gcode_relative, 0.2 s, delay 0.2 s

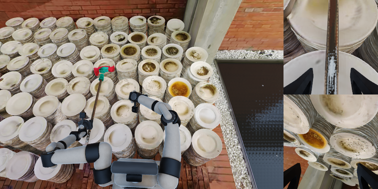R 534 -21 721, 36 -48 -80, 39 86 -34, 71. L 411 419 557, 74 -5 -67, 3 -99 10, 47. Camera -89 -35 1766, 54 2 -84, 3 -100 -1

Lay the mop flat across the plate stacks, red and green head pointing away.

T1 G91 G1 X0.0 Y0.0 Z0.0 A0.0 B0.0 C0.0 S71.3
T2 G91 G1 X-0.2 Y-0.6 Z-2.6 A0.0 B0.0 C0.0 S46.4
